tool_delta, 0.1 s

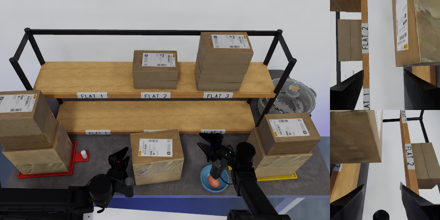R 160 875 532, -77 8 63, -2 -99 11, 55. L -118 844 447, 36 9 93, -2 100 -9, 58. Camera 1084, 2 79 61, 100 -2 0

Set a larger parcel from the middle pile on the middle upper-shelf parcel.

R520482502497501498499 L496533486498502497501
